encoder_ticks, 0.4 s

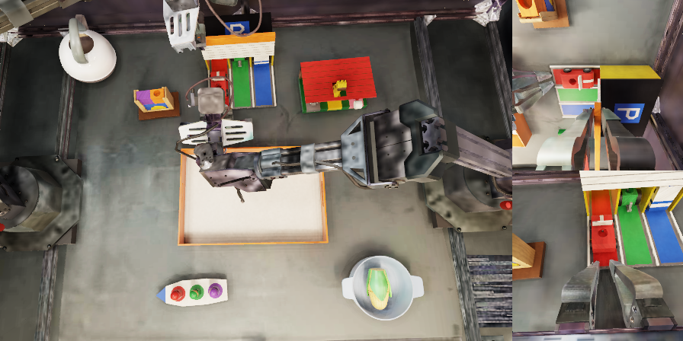R joints -2 51 -21 -61 70 115, 201 67 25, 83 2 -56, 2 -100 -1, 14. L joints 41 20 -7 -9 67 44, 304 87 134, 1 -26 -97, 100 3 0, 8. Camera -108 -17 725, 22 1 -98, -4 -100 -2
2022,2633,1808,1355,2844,3351,14,2519,2276,1971,1947,2808,2551,8

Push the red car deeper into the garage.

2007,2650,1807,1321,2836,3366,13,2519,2276,1971,1947,2808,2551,0
